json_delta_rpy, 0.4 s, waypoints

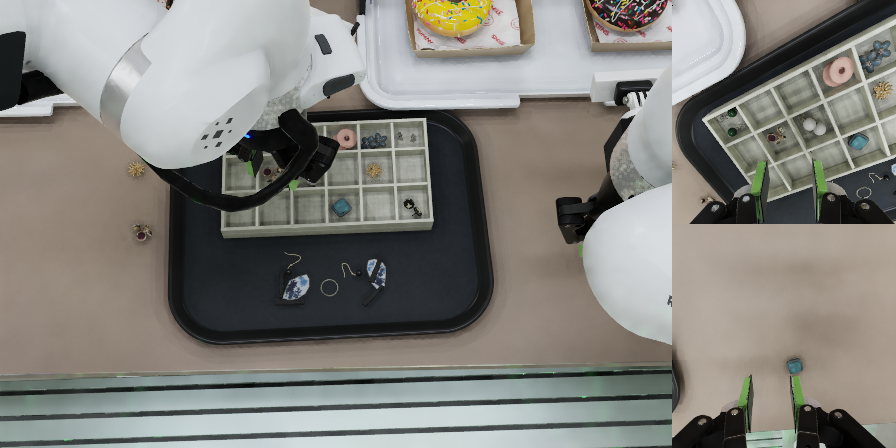R 287 -272 60, 0 0 -100, -2 -100 0, 36. L 374 63 63, -1 0 -100, -39 -92 0, 38. Camera -3 3 866, 37 0 -93, -2 -100 -1

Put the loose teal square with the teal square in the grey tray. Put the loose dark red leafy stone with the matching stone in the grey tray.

{"right": {"position": {"x": -7.7, "y": -26.7, "z": -16.0}, "rotation": {"roll": -0.2, "pitch": 0.0, "yaw": 0.1}}, "left": {"position": {"x": -19.5, "y": 70.4, "z": 0.8}, "rotation": {"roll": -0.2, "pitch": -0.2, "yaw": -15.0}, "grip": 0.47}}
